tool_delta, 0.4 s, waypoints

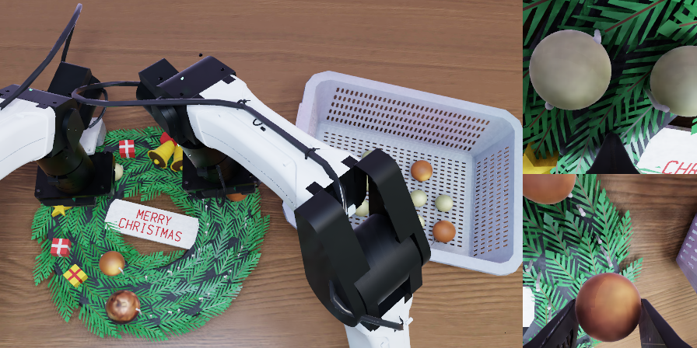R 45 741 306, 29 96 1, 96 -29 4, 35. L -166 803 304, 11 99 -3, 99 -11 6, 0. Camera 833, 10 91 41, 99 -11 0

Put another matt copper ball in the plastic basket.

R501627427501507469498 L497496513501499500500
